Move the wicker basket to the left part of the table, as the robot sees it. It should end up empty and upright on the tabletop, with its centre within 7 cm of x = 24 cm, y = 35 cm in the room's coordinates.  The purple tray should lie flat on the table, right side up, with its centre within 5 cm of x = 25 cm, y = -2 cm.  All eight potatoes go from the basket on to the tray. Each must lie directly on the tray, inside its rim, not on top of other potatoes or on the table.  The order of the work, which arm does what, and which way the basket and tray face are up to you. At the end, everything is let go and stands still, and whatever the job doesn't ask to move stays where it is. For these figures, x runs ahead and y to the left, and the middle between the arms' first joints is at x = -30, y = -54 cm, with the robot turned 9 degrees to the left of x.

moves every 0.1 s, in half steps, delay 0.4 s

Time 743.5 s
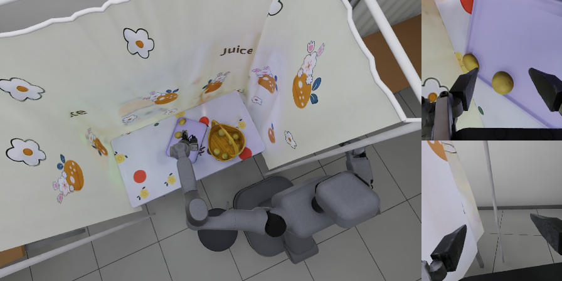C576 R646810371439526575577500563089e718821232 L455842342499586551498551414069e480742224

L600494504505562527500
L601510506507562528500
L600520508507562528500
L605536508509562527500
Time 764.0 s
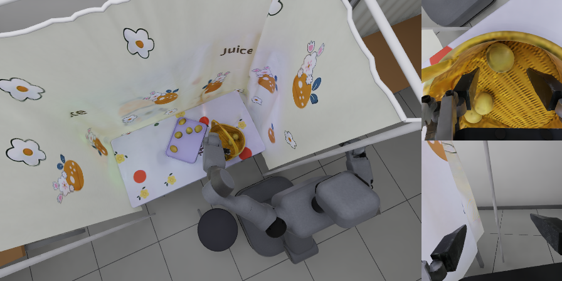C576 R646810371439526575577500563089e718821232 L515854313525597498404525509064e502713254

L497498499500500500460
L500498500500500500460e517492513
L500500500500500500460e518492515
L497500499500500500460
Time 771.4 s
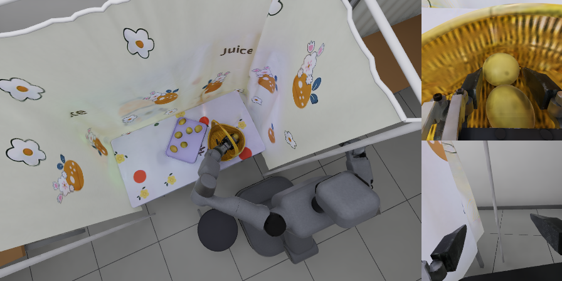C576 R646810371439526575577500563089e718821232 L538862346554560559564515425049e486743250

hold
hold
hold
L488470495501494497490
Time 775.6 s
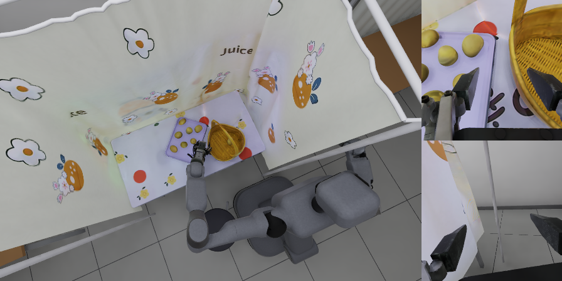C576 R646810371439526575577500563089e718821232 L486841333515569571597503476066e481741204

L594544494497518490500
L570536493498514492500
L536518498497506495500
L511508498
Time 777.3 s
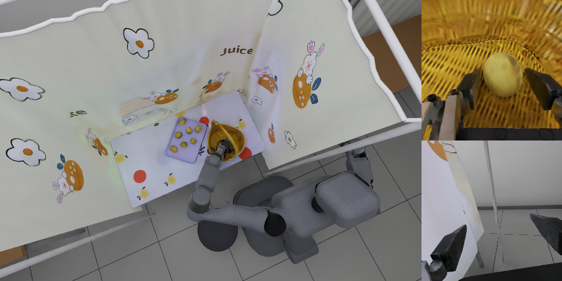C576 R646810371439526575577500563089e718821232 L529863339542567561587490452052e480746234

hold
hold
hold
hold
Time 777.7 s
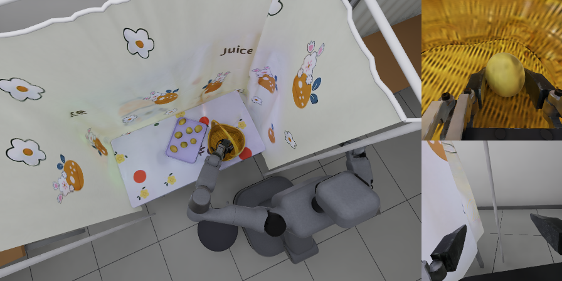C576 R646810371439526575577500563089e718821232 L529863340541567562587490452046e480746234

L483480482500492500490
L467458464500486500490
L444436456500472500490
L426424458499460503490
L413418463501458502490
L410418469503460501490
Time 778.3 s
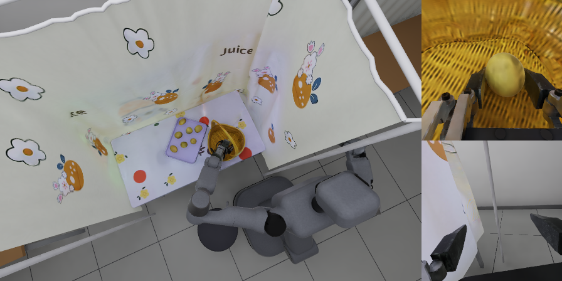C576 R646810371439526575577500563089e718821232 L526861337539567563589490456046e480745228

L398428477503460501490
L394436481504462500490
L392466487504462500490
L392494490505462501490
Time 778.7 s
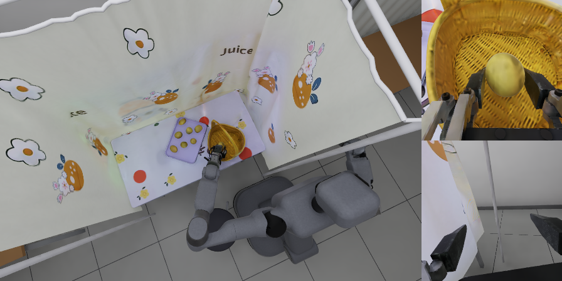C576 R646810371439526575577500563089e718821232 L508847328519569570598492482046e481746201

L390536486504462500490
L390564486503460498490
L396586478498460497490
L403588478497462499490
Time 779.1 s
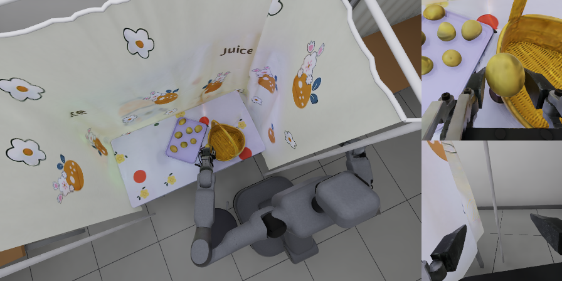C576 R646810371439526575577500563089e718821232 L487839323498568573599492509046e485758183

L419576481497468499490
L434564483496474500490e486490559
L455546491498484501490
L477540497500492500490
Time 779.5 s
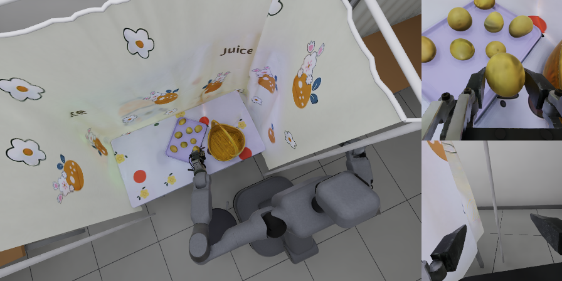C576 R646810371439526575577500563089e718821232 L466850322479566572592489537046e483754189

L492524498500496500514
L496510500498500501514
L497500502500500500512
L497500502500500500505
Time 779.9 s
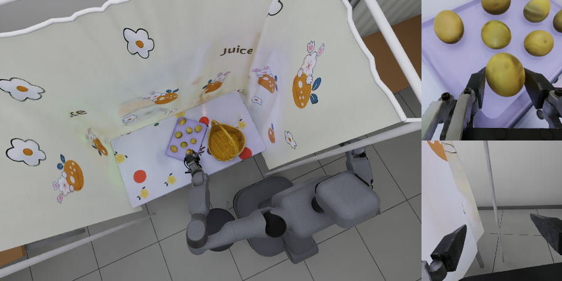C576 R646810371439526575577500563089e718821232 L455861319468567567586490551046e480750200

hold
hold
hold
hold
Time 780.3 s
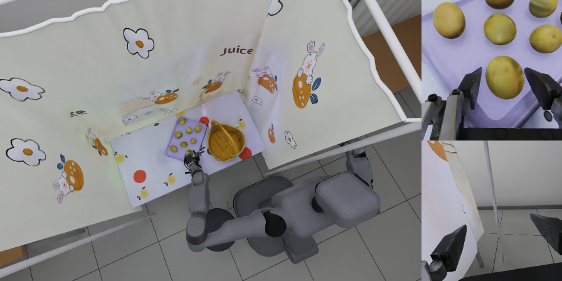C576 R646810371439526575577500563089e718821232 L455864319468567567585490551058e480750202

L510482482
L520462467497498499500
L545438483496492498500
L566418510497492499500
L588396527498494501500
L593384528498492501500
L598374533500494504500
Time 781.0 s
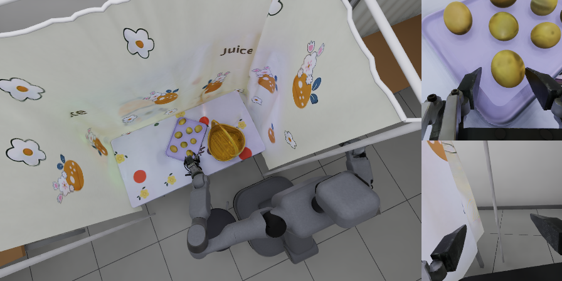C576 R646810371439526575577500563089e718821232 L456860314466569564584491554059e481752194

L594372533501496506500
L589374529502494508500
L583370527504494511500
L583372523505496513500
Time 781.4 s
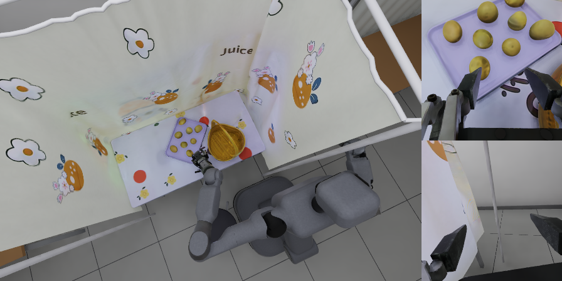C576 R646810371439526575577500563089e718821232 L470840317460571559579494561059e483750192

L581370519506496515500
L587380518508498514500
L595388519511500514500
L602428523507506508500
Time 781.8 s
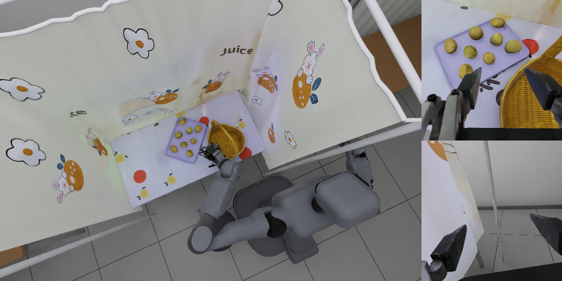C576 R646810371439526575577500563089e718821232 L487815321453568556575498566059e483737202

L605460529504512502500
L581488524499510498500e536448558
L561500520498508497500e528462544
L526498513
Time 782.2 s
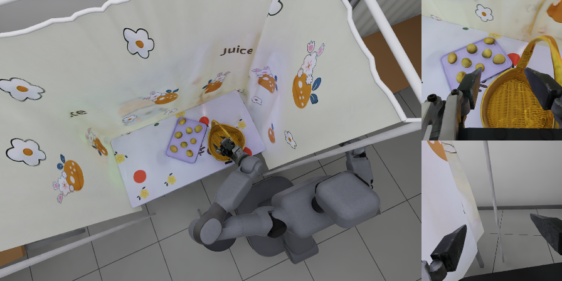C576 R646810371439526575577500563089e718821232 L504793325446561558573501568059e488720216

L506496506
L500500500
hold
L489516516
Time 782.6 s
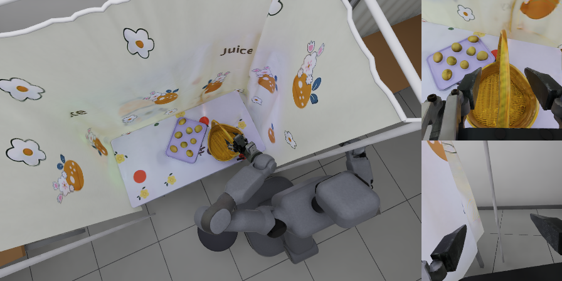C576 R646810371439526575577500563089e718821232 L519791329450562561578500563059e494711227

L477530532
L473536532500498500478
L474532527500498500478
L484520516500498500460
L491510508500498500460
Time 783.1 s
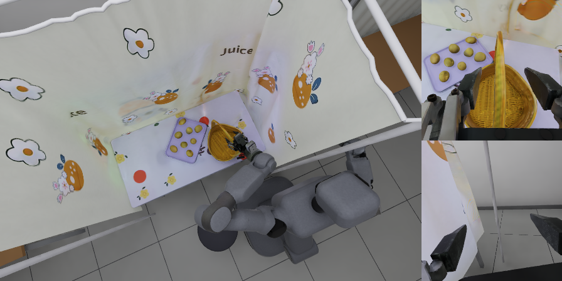C576 R646810371439526575577500563089e718821232 L519792332451561562578500562059e494711228

L497502502500500500469
L498502501500500500486
L498500501500500500487
L497500499500500500486
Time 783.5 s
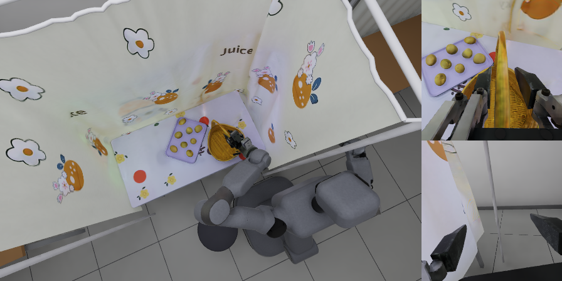C576 R646810371439526575577500563089e718821232 L515797336450561561577500563024e493713232

L497476499
L499450498
L493416504
L485398506
L457414502
L436436498504496500490
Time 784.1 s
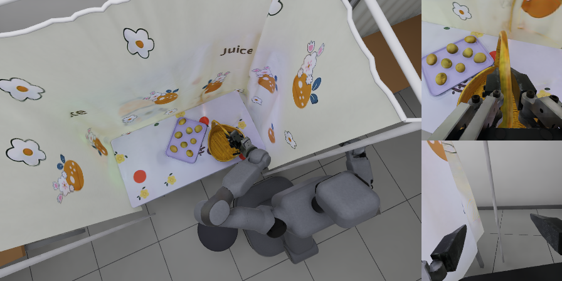C576 R646810371439526575577500563089e718821232 L515796336451563560578500563015e493713231

L403466492503494501490
L380480489503494501490
L363492484502492499490
L361492485502494499490
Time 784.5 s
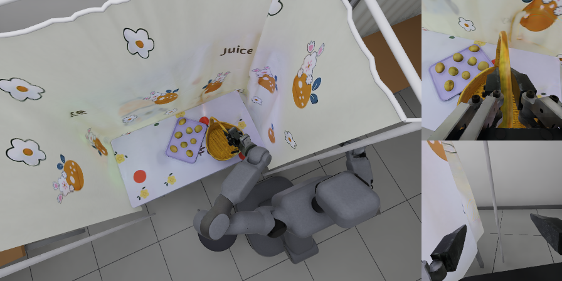C576 R646810371439526575577500563089e718821232 L510781335451562561578500563015e492713220

L358492484502492499490
L355492483503492501490
L353492482503492501490
L353492480502492499490
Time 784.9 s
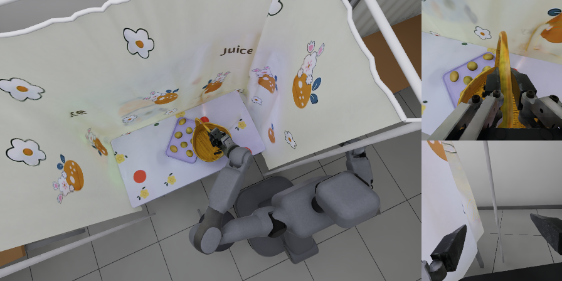C576 R646810371439526575577500563089e718821232 L490779333449562560576501565015e488722208

L354492481502492499490
L352490481503492501490
L351494479503492501490
L351496479502492499490
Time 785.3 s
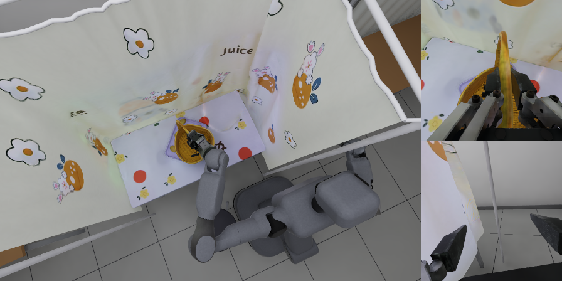C576 R646810371439526575577500563089e718821232 L458779330447562558574501567015e485734197

L350494477502490499490e502476515
L350492477501490502490e505464527
L347488477501490502490
L346490475501492502490
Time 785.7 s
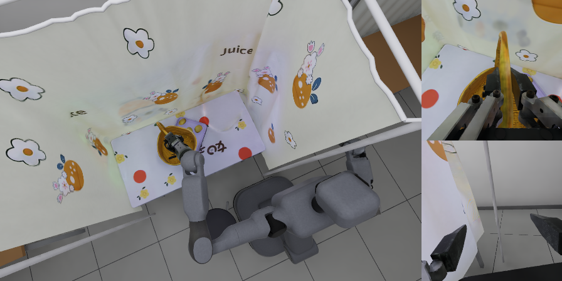C576 R646810371439526575577500563089e718821232 L431779327446562557572500569015e484738195

L347492472501492502490
L346492470501490502490
L357494475499490503490e500476595
L366498474499490503490e502490606
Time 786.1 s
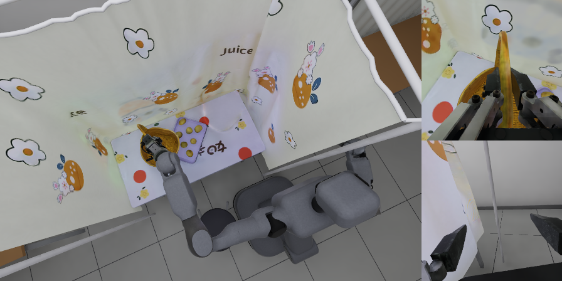C576 R646810371439526575577500563089e718821232 L403779324445562555570499571015e484733202

L393516477499492503490
L416536475500492504490
L451560485
L476570495
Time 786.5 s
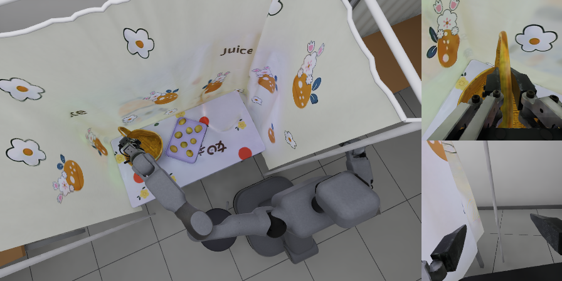C576 R646810371439526575577500563089e718821232 L376779321444563554568498573015e483730217

L494560501
L498548501
L500524504500500500534
L500510504500500500534
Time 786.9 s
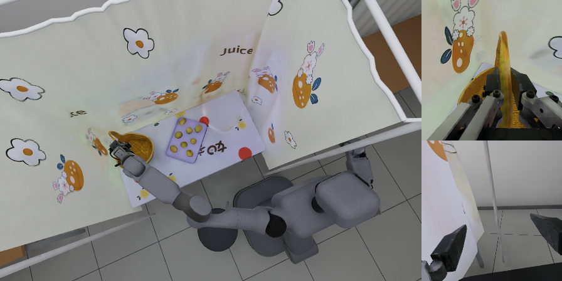C576 R646810371439526575577500563089e718821232 L363789318441562551565500576015e482735228

L499502503500500500530
L500500500500500500512
hold
hold
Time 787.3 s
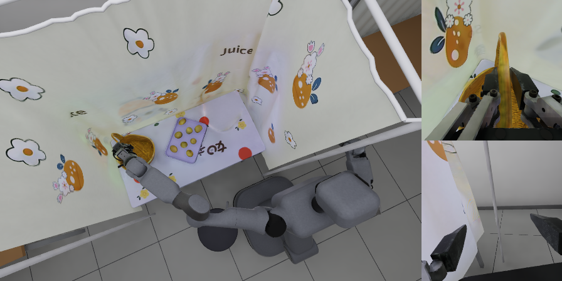C576 R646810371439526575577500563089e718821232 L362797318440562551565500576027e481738229

hold
hold
hold
hold
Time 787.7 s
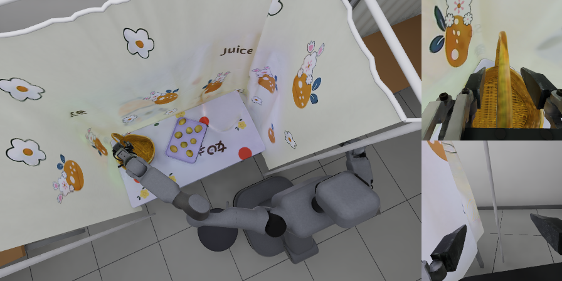C576 R646810371439526575577500563089e718821232 L362798318441562551565500576048e481738228

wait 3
L517478485
L536456470
L547434465
L554430470
L543436479
L533448485
L517474493e510478482
L505492497e508482498
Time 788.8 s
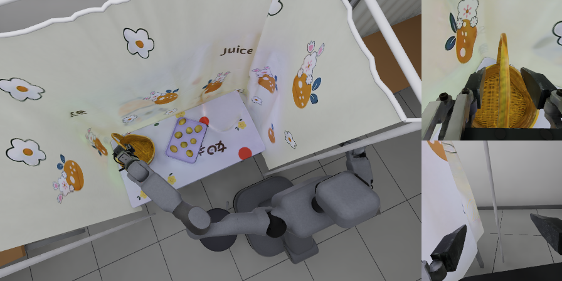C576 R646810371439526575577500563089e718821232 L368788311440562550565501576048e482733216

L501504497
hold
hold
hold
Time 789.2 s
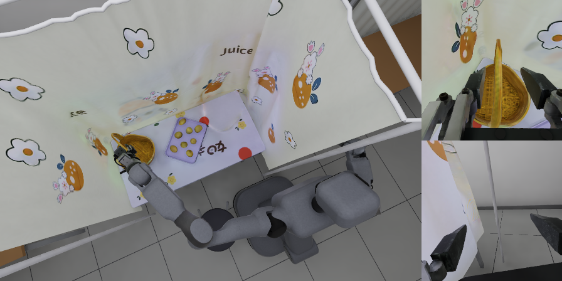C576 R646810371439526575577500563089e718821232 L373779309440562551565500576048e484729208

hold
hold
hold
hold
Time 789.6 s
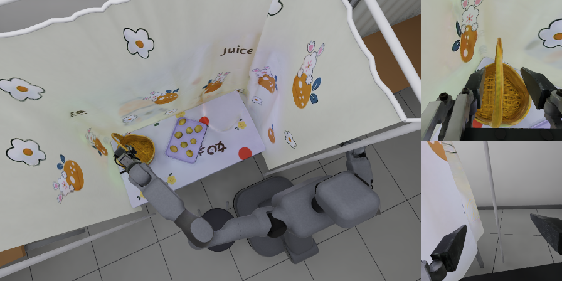C576 R646810371439526575577500563089e718821232 L373780308440562551565500576048e484728208

hold
hold
hold
hold
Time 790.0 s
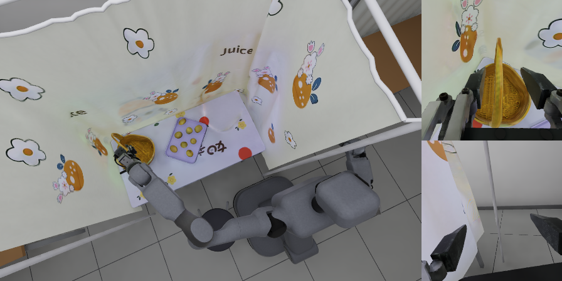C576 R646810371439526575577500563089e718821232 L373780308440562551565500576048e485728208

hold
hold
hold
hold
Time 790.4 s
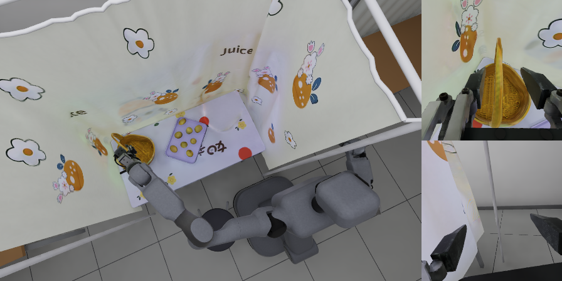C576 R646810371439526575577500563089e718821232 L373780308440562551565500576048e485728208

done
